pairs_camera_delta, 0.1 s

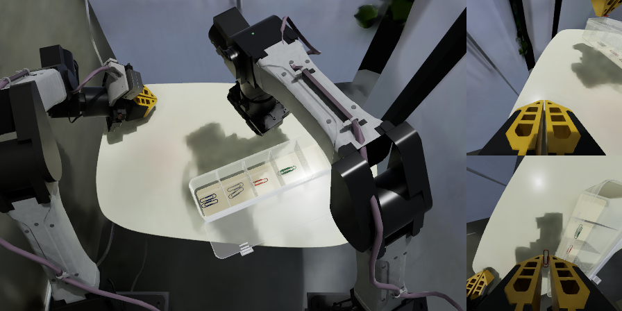R 47 -61 822, 7 33 94, 60 74 -30, 7. L -166 -110 921, 88 -7 47, 25 91 -33, 0. Camera 853, -1 -33 -94

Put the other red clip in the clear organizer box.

R: position x=+3 y=+26 z=-25 rotation rx=+0.7 ry=+0.3 rz=+7.8 grip=-7 | L: position x=+0 y=+0 z=+0 rotation rx=+0.0 ry=+0.1 rz=+0.0
